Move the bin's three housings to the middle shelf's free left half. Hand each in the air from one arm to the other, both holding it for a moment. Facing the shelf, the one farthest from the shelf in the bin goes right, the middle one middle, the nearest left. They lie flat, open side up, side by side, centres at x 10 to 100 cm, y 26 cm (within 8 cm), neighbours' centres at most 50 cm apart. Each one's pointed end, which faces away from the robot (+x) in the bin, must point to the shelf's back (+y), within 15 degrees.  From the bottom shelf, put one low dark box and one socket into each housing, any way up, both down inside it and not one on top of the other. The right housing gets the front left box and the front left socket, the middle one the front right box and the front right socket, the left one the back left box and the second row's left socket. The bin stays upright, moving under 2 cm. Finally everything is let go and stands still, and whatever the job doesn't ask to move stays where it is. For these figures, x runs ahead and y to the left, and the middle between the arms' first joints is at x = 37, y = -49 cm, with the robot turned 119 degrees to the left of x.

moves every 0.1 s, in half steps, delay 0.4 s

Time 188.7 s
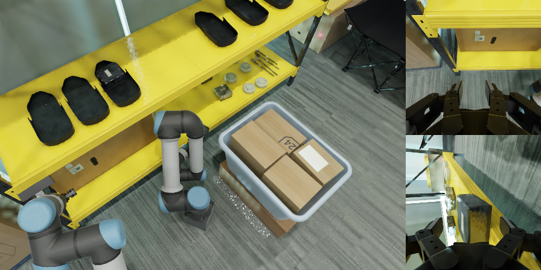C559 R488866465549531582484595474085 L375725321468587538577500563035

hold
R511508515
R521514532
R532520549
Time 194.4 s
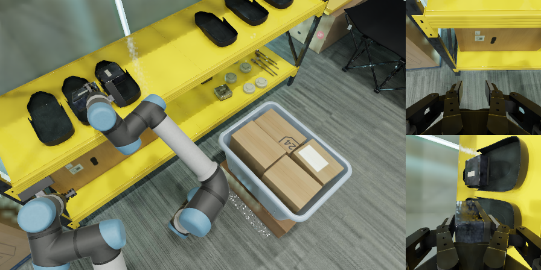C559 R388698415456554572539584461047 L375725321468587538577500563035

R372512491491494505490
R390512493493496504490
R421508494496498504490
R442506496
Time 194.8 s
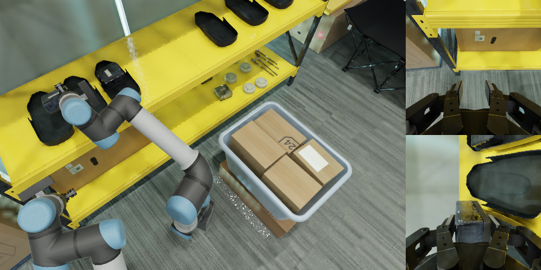C559 R361700414448556564537583458047 L375725321468587538577500563035

R472502499
R487500498
hold
hold
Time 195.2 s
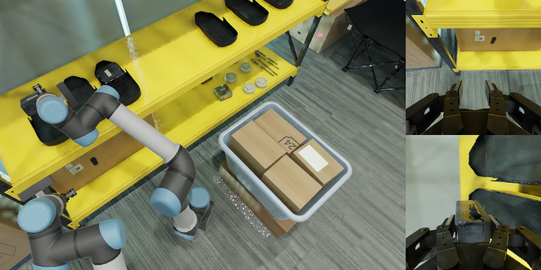C559 R345702413445557561537582456047 L375725321468587538577500563035

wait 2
R491512514
R483524526
R470542547500504500490
R462552557
R464556558499504499490
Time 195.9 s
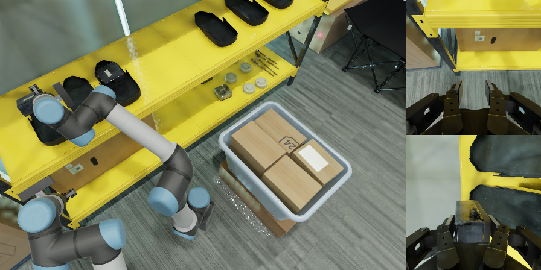C559 R343702413445557561536582456047 L375725321468587538577500563035

R470554550499504499490
R479548533
R484546523
R491544514
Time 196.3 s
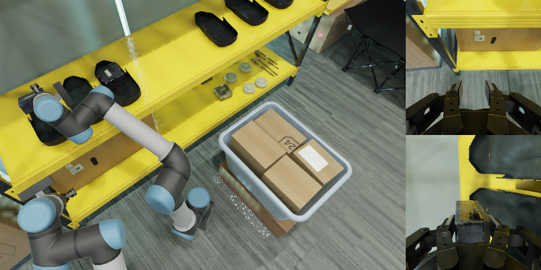C559 R338709420446557562536582455047 L375725321468587538577500563035

R494542511
R498536507
R500532506
R504514499499498496515
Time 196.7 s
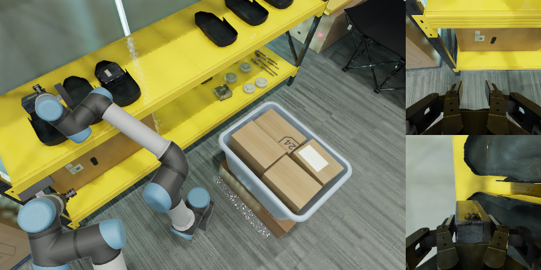C559 R333719427447558562535582454047 L375725321468587538577500563035

R507500493493496490515
R507500493488496484531
R501516499482498484526
R503526497484500485522
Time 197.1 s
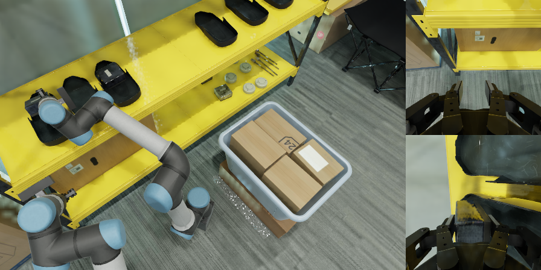C559 R333725427448558562536581454047 L375725321468587538577500563035

R507526493483500488511
R516516482489500491507
R519504477493500495500
R521478473
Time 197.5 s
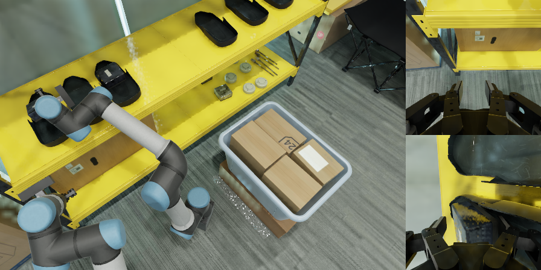C559 R333727426453569555545573448078 L375725321468587538577500563035

R522460471
R515466481
R507486490
hold
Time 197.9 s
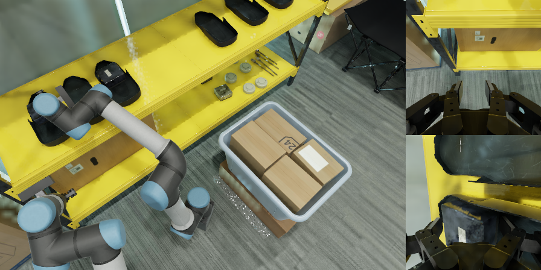C559 R336728423456573552547568444085 L375725321468587538577500563035

hold
R507478493
R513458485
R536432475499500499500
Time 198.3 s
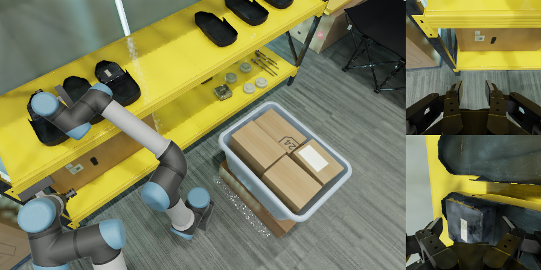C559 R338724420456573552547568444085 L375725321468587538577500563035

R554424470
R594450475493500493500
R622484482490502490500
R649512490489502488500
R652516490490504490500
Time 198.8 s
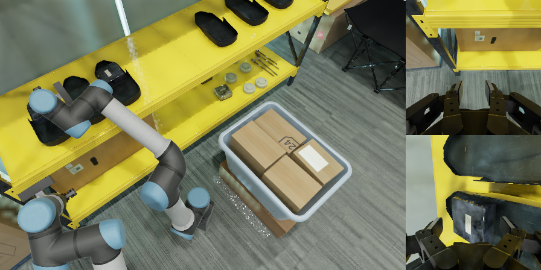C559 R342716417456573551548568444085 L375725321468587538577500563035

R650526495492506491500
R649530496492508491500
R647538500495512491500
R647540503495514491500
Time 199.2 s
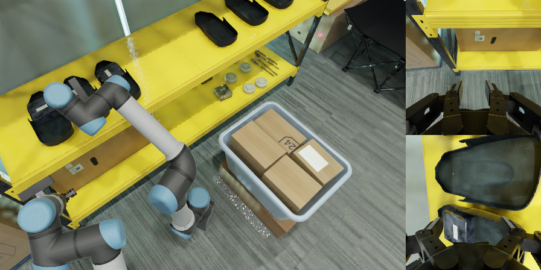C559 R363713414461579548551562440085 L375725321468587538577500563035

R645546507495518491500
R645550510493522493500
R644554514492526494500
R641556517490530495500
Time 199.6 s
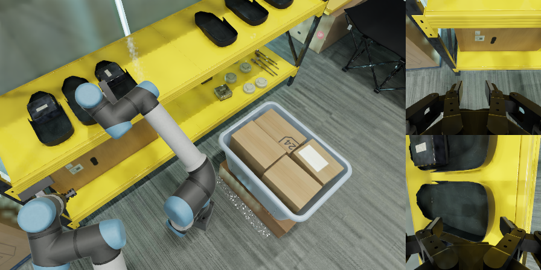C559 R393719414470583546550556434085 L375725321468587538577500563035

R638560522490534495500
R635564525489538497500
R633568532489542500500
R629570536487544501500
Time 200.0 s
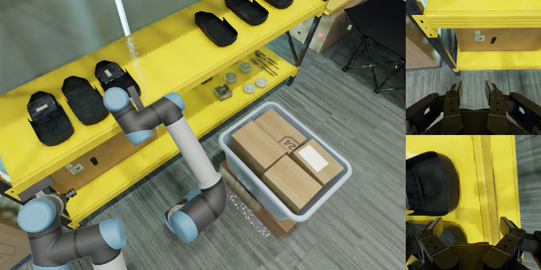C559 R419728417480586546541550424085 L375725321468587538577500563035

R623574544486546502500
R618578548484548504500
R611582558484548509478
R604584565484546512478
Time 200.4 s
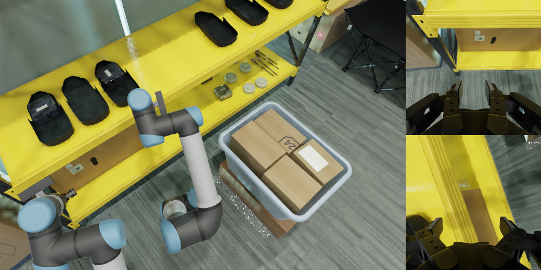C559 R441738422491589544524545414085 L375725321468587538577500563035

R595586576487542518480
R589586581486542521494
R583588590486542526500
R578588594486542529500
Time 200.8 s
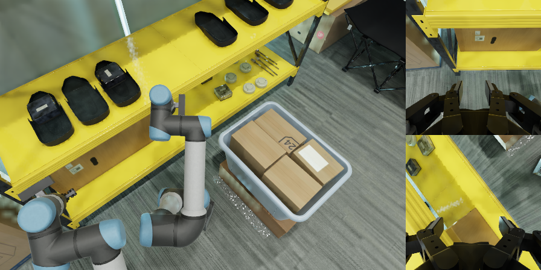C559 R462752431500593537495537407076 L375725321468587538577500563035

R574588598489540532500
R570588599490540534500
R565586603490542536500
R564586607490542536500
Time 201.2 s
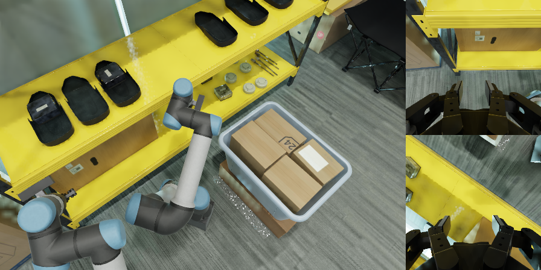C559 R479769448495596528463524410063 L375725321468587538577500563035

R561584610489544535500
R561584610489544535500
R557582611489546535500
R558580613487546533500
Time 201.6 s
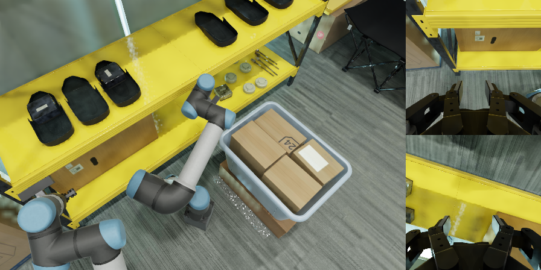C559 R492784467481595525437508422063 L375725321468587538577500563035

R555578615486548532500
R555578615485548531500
R553578617485550528500
R553578617483548526500
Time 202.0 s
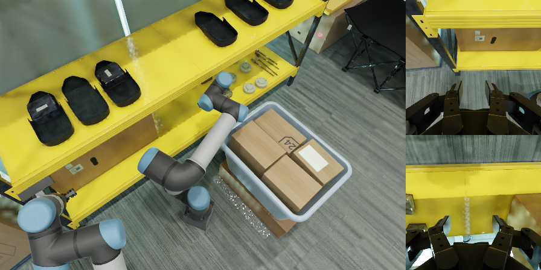C559 R502799487468591526419488443063 L375725321468587538577500563035

R555578618482550522500
R553576617481550520500
R555576618480552516500
R552576618480554513500
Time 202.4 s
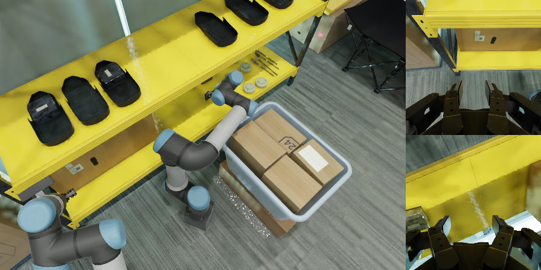C559 R510812505461588528410470468063 L375725321468587538577500563035

R553578620479556506500
R553576620476556500500
R556574620476558492500
R558572621476562486500
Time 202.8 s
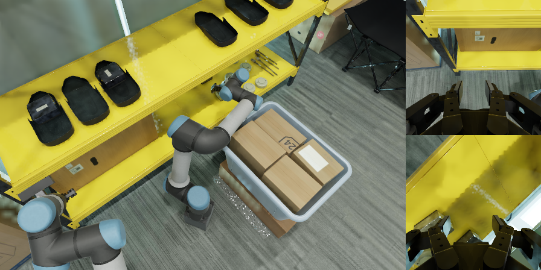C559 R522827529460587530410456507063 L375725321468587538577500563035

R558568618480566478500
R559564617483568475500
R551554602488562475500
R545546589492558477500
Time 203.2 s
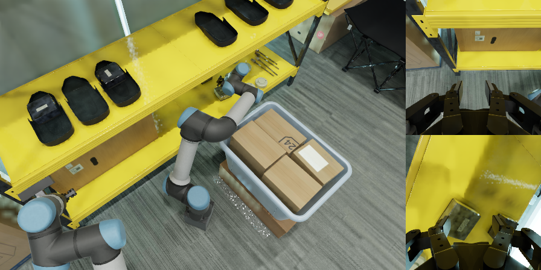C559 R532840551475592530419463545063 L375725321468587538577500563035

R532534563495542483500
R524526546498532486500
R510514523500514494500
R504508510500506497500
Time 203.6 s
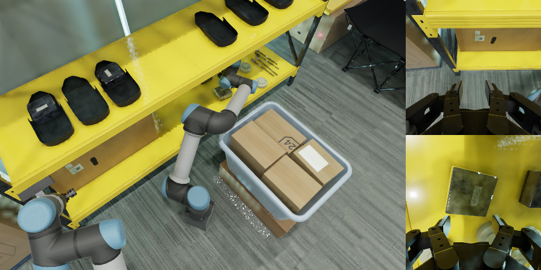C559 R541850570500596527439479576063 L375725321468587538577500563035

R499504501
R500504500
R500506500
R500506500
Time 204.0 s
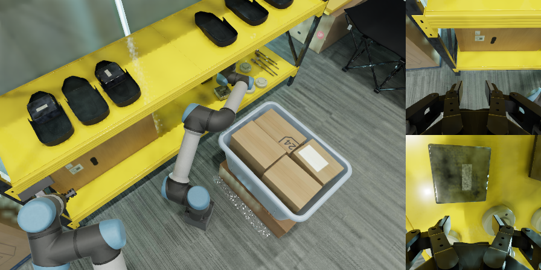C559 R544853576510596525449483584063 L375725321468587538577500563035

hold
hold
hold
hold
R511514500505500493500
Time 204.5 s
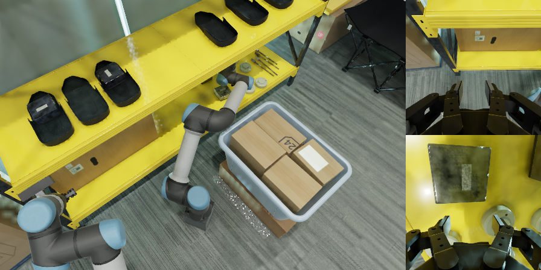C559 R544853576510596525449483584063 L375725321468587538577500563035

R521528502509502483500
R530546503512502478500
R530548503514502476500
R520550501509500483500
R508554500503500492500
R500546500
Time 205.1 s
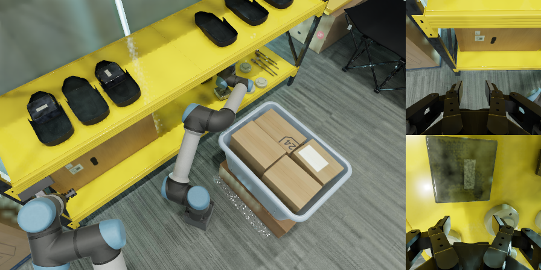C559 R547858576517594529448484584063 L375725321468587538577500563035

R499540499
R486520494
R475508488501498501500
R464498487497488506500
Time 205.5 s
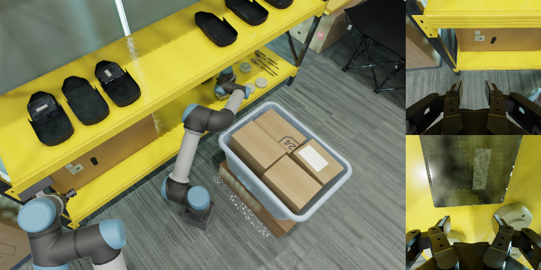C559 R550867576524592532447484584063 L375725321468587538577500563035

R464492490494478511500
R461490493491474514500
R462486491491474514500
R464484487491480514500
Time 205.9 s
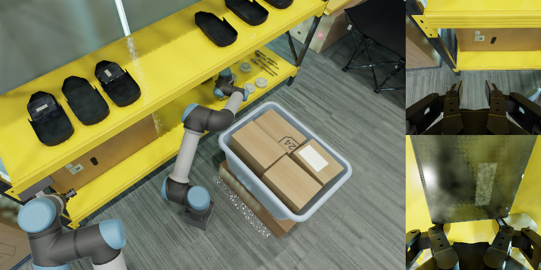C559 R547871575522592532446484583063 L375725321468587538577500563035

R467482485491482514500
R471482480490490515500
R473480479490494515500
R469480472488500517500
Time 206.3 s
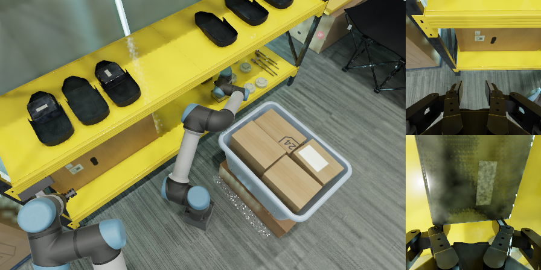C559 R540872573510595529436484575063 L375725321468587538577500563035

R463480466487500515500
R456480459481500515500
R451482453478500512500
R447482451479500506500
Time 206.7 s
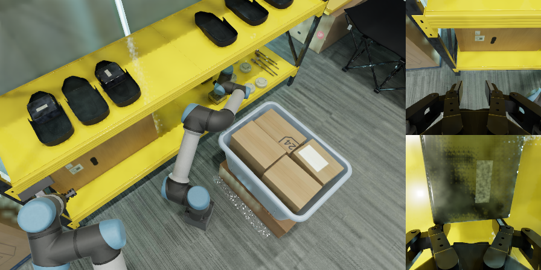C559 R534872569499598522433483572063 L375725321468587538577500563035

R445484453482500501500
R445484453485500495500
R444486451488500492500
R444486448492500491500
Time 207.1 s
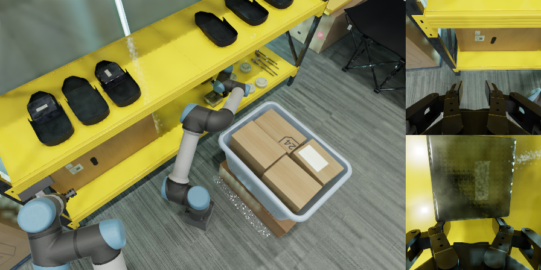C559 R525871560490599507434488574063 L375725321468587538577500563035

R444486448493500493500
R443486447497500494500
R440486447
R433488448501484499500
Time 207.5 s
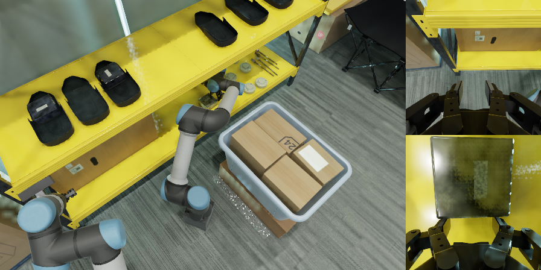C559 R516871553493600499434496575063 L375725321468587538577500563035

R428488455501470499500
R425488457501452499500
R425488457501444499500
R432488454500436500500
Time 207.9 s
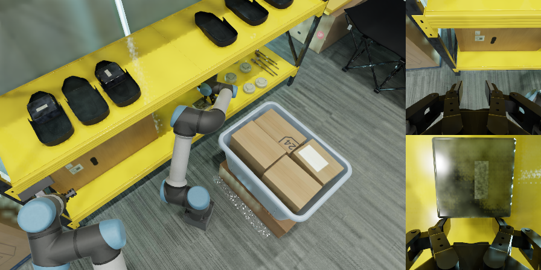C559 R504870542496600496433500574063 L375725321468587538577500563035

R438488454500436500500
R445488447503436500500
R448490444503436500500
R457490436503434500500
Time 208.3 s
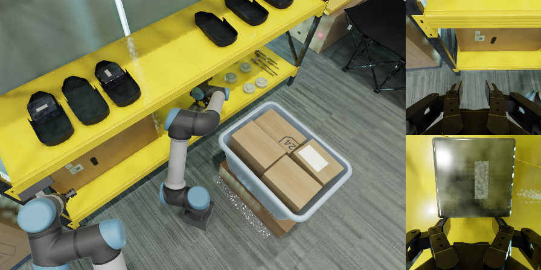C559 R491870534497600494412500547063 L375725321468587538577500563035

R463488436501436499500
R471488434501440499500
R477488437501444499500
R486490447501454501500
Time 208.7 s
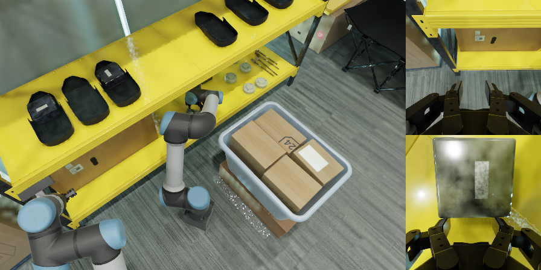C559 R482870524499600494400500509063 L375725321468587538577500563035

R490490457501462501500
R496492463500468500500
R497492462501468499500
R500490462501468499500
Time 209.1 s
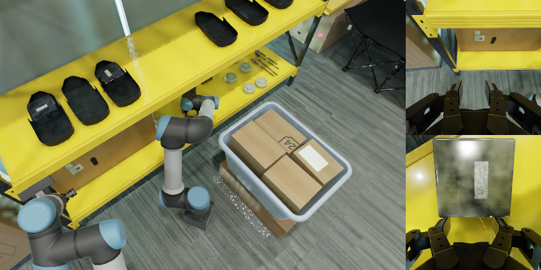C559 R477870513501600494404500473063 L375725321468587538577500563035

R501490463503468500500
R504490463503468500500
R504492463503468500500
R507492463501468499500
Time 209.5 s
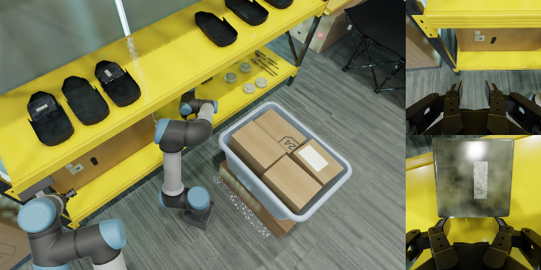C559 R477870506502600494411499454063 L375725321468587538577500563035

R510492464500468500500
R511492465500470500500
R511492465501472501500
R507492478503482500500
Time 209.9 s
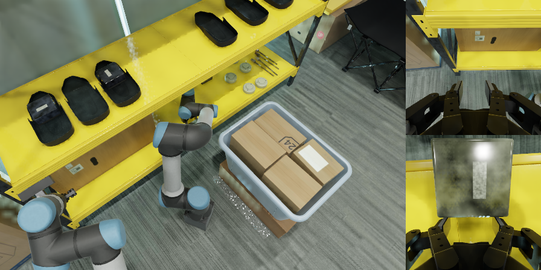C559 R477869500503600495421499439063 L375725321468587538577500563035

R505492490501492499500
R500492500
R500494500
R500496500
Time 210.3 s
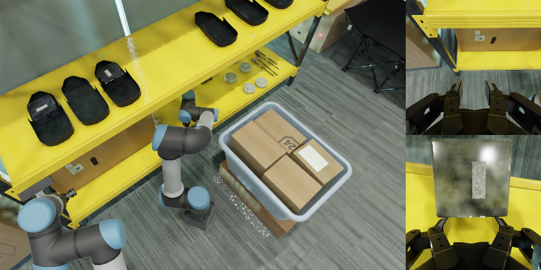C559 R479869493503600496435499424063 L375725321468587538577500563035

R500496500
R500496500
hold
hold
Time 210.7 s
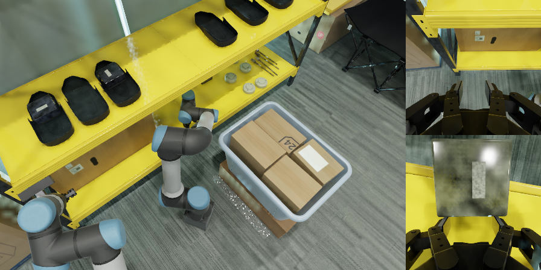C559 R479868494504600496435500424063 L375725321468587538577500563035

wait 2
R499478501
R496458504
R493438493512494492500
R492436480523486484500
R499460455541478473500
R504486442549474465500
R510506437552476462500
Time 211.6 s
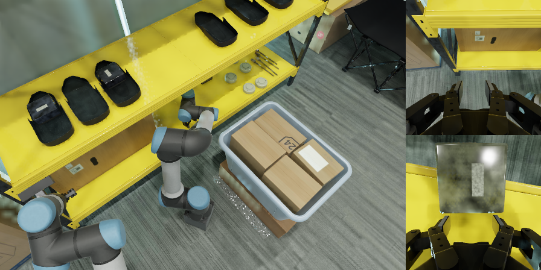C559 R478863494505600497435501424063 L375725321468587538577500563035

R511504444550480462500
R516508453544486465522
R517508457542488466522
R518510464539492469520
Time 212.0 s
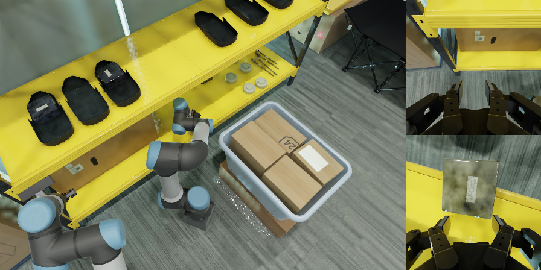C559 R479858484523594527450535421063 L375725321468587538577500563035

R518512464538494473509
R517516468533498477500
R517518468532498479500
R514520471530500483500
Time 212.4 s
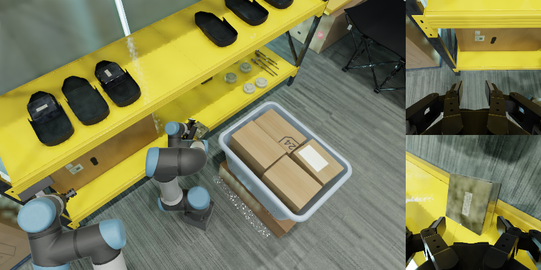C559 R482859476538576553467565432085 L375725321468587538577500563035

R514522471530500486500
R511522474530500488500
R509522475532498490500
R507522475531498493500
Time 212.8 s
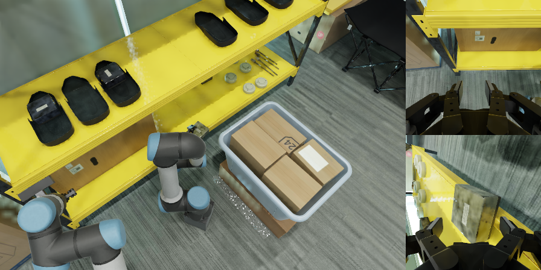C559 R485861470547556568478582448085 L375725321468587538577500563035

R504522475531496496500
R502516485518498499500
R502510493507498499500
hold
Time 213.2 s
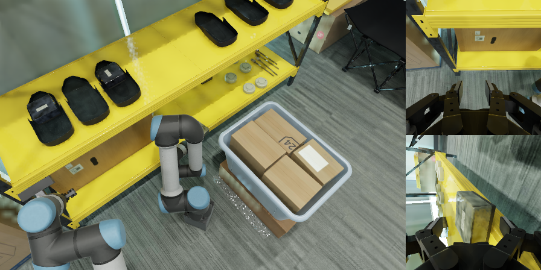C559 R487864466549538578483593466085 L375725321468587538577500563035

hold
hold
hold
hold
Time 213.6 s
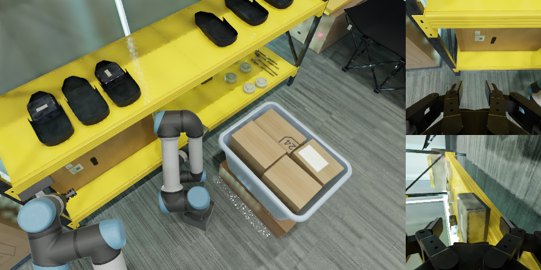C559 R487865464549531582484595474085 L375725321468587538577500563035

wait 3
R511506517
R521512535
R532520552
R532522555
R529520549
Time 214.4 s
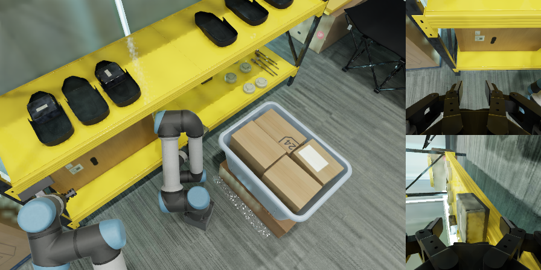C559 R487866464548531582484595473085 L375725321468587538577500563035

R524516541
R513506520499500501483
R505498509499500501483
R500488500500500500468
